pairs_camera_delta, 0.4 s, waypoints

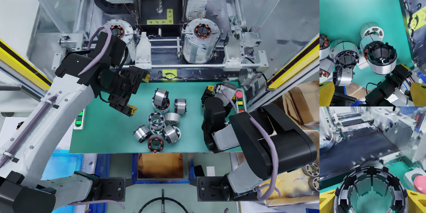R 236 -57 743, 38 -69 62, 92 38 -13, 60. L -65 -40 601, 43 15 89, 39 -92 -3, 85. Camera 944, -1 -34 -94

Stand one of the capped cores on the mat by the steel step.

R: position x=+4 y=-7 z=+9 rotation rx=+0.1 ry=+0.8 rz=+0.3 grip=-41 | L: position x=+24 y=-13 z=+2 rotation rx=-0.2 ry=+0.6 rz=-4.2 grip=+1
